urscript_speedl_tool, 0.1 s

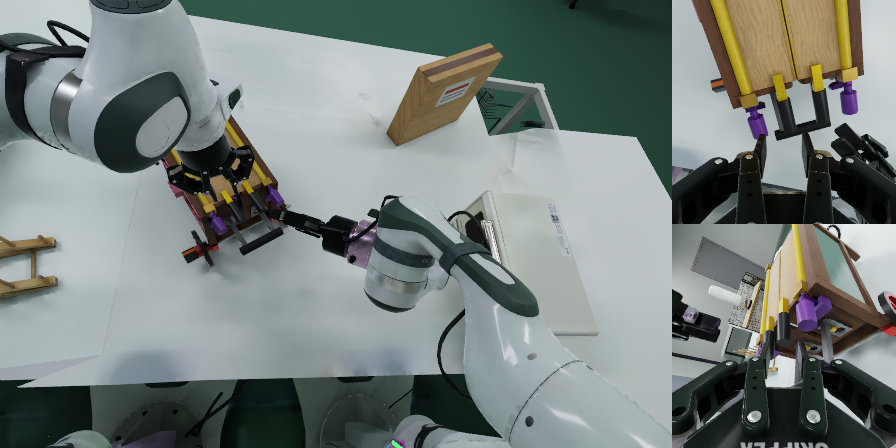R 2 636 320, -88 29 39, 41 87 28, 33. L -100 562 321, 14 99 -1, 92 -13 37, 35. Camera 868, 17 89 43, 98 -19 0

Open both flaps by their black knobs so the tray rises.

speedl(in_tool([0.000, 0.000, 0.000, 0.00, 0.00, 0.00]), a=5) # right
rq_move(159) # right
speedl(in_tool([0.019, -0.007, 0.062, -0.02, -0.10, -0.24]), a=5) # left
rq_move(152) # left
